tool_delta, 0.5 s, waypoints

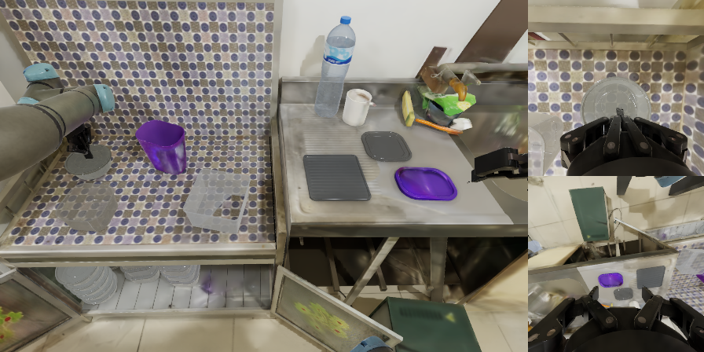R 407 352 322, 5 87 48, -99 -2 14, 88. L -612 709 745, 1 100 0, -2 0 100, 0. Camera 773, 1 73 68, 100 -2 0

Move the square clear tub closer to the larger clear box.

L500500482499500500501
